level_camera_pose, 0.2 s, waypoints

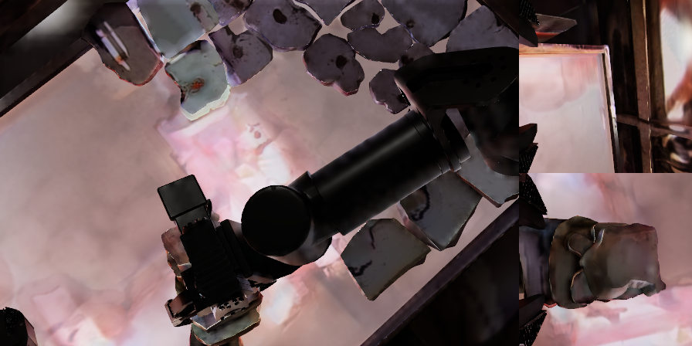R -51 1096 156, -1 100 -2, 91 2 41, 73. L -378 1008 110, -43 57 70, 85 -1 53, 82. Camera 1157, 0 95 30, 100 0 0
R487774289499600498591502541073 L406752277457557570585499553082

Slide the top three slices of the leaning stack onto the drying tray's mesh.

R486776292499600499591501541073
